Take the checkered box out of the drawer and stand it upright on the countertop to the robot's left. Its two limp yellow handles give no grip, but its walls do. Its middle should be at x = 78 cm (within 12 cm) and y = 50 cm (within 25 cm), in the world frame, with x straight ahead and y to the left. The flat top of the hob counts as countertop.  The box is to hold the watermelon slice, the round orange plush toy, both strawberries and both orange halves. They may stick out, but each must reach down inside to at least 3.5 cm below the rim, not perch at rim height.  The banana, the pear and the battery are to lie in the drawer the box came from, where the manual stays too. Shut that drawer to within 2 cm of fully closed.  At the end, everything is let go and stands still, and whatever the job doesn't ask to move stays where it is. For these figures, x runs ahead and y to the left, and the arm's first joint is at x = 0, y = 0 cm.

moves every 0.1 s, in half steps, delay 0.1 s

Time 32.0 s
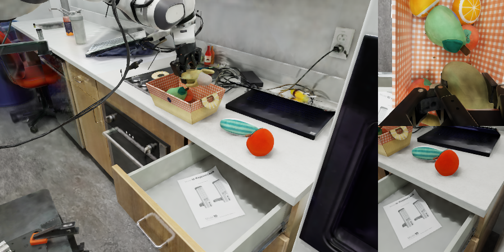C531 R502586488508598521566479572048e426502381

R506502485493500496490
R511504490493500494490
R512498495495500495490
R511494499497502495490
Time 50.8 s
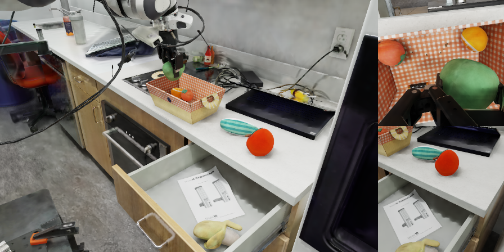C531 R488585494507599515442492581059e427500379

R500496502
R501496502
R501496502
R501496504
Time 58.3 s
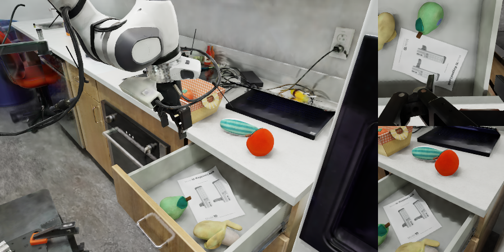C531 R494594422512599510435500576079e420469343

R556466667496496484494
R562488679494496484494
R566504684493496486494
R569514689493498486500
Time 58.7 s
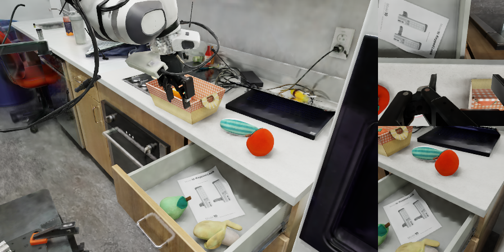C531 R498588444517598514433501574072e421473351

R573516692494498484500
R572518694496498484500
R572516696496498483500
R572516696496498483500
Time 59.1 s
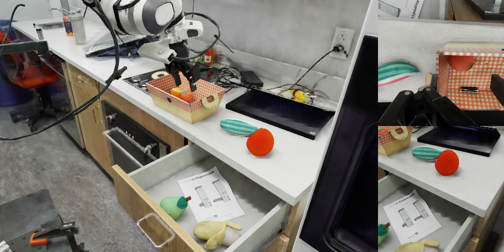C531 R503587471521596516431503572070e426485366

R559520641495498486500
R548524587494500490500
R539524541494502492500
R533518517493504494500
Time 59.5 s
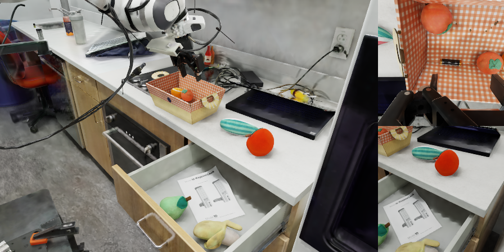C531 R507588488525595517429506570070e429498377

R528512505493504496500
R525510500493504496500
R520508503495504497500
R513504507
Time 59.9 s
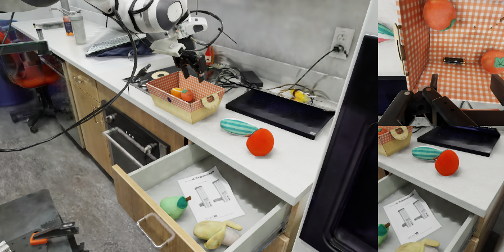C531 R510589487526595514430509571070e431502379

R504500507
R500496506
R498494501
R496496499
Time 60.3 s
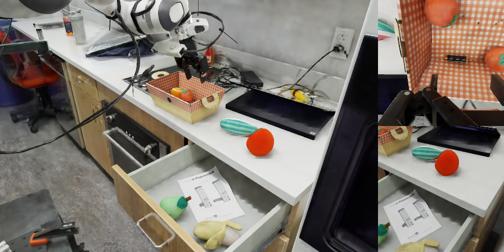C531 R511589489527595514431510572070e431503379

R497498497
R497500495
R497500495
R497500495
R497500497
R497500497
R497500495
R497498495
R497498495
R510536501505504505500
R521574507512508511500
R529606516512508511500
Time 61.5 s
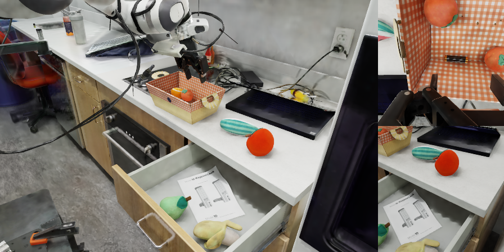C531 R512594487525596514432507573070e434506380

R537626526512506509500
R534620536511504505500
R532606545510502502500
R525578548510500501500
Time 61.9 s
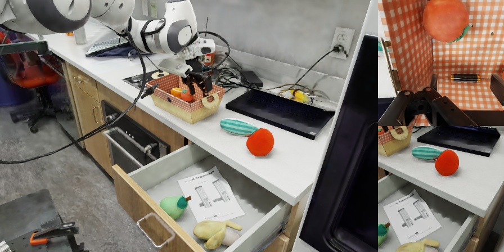C531 R515609487522597513433505574070e437513381

R521558547511500499500
R518534542511500499500
R516518535510500501500
R513508530508500500500
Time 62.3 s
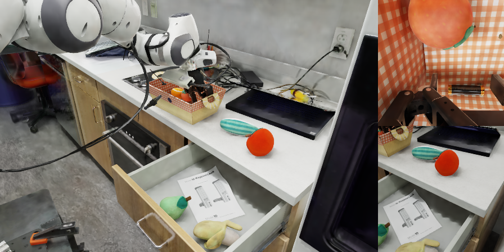C531 R516616489522596514433504574070e439520383

R510504525508500500500
R507504522508500500500
R505506522508500502500
R506508518
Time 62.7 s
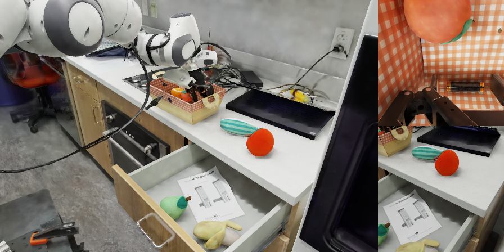C531 R517616491522596516434502575070e440522384

R507506514
R506504508
R503500505
R502498500
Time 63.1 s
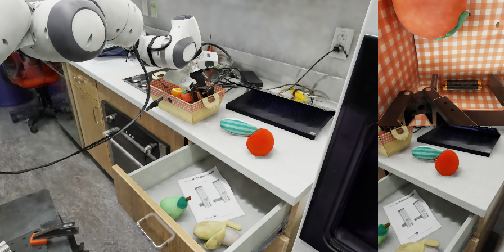C531 R518617493522596518433501575070e440524384

hold
hold
R499498496
R499500496
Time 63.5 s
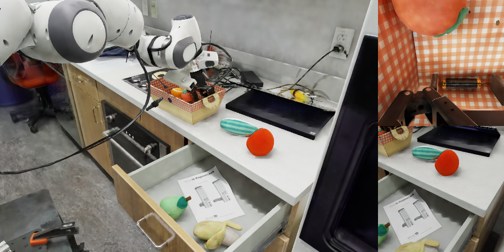C531 R518617493522596518433501574070e440525384

R499500496
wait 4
R497500497498500500460
R497500497498500500460
R497500497498500500460
R497500497498500500460
